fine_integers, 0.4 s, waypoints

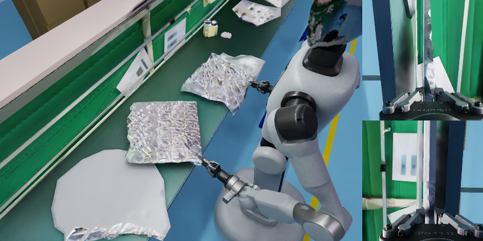R 279 -498 31, 100 7 1, 1 -1 -100, 15. L 294 182 57, 97 -23 0, 0 0 100, 15. Camera 47 786 1119, 32 -55 -77, -86 -50 0
27910,-49821,3059,-12457,11492,-11713,1506,29391,18180,5733,13037,10383,10392,1500

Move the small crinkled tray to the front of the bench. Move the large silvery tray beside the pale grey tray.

30702,-34503,2958,-12527,11436,-11523,0,33097,30225,5582,11004,13656,13644,0
